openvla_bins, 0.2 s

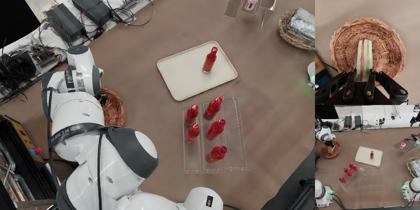R -289 31 991, -9 62 78, 88 -32 35, 37. Camera 1018, 0 -38 -92

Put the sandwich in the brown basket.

128 129 128 128 128 128 237
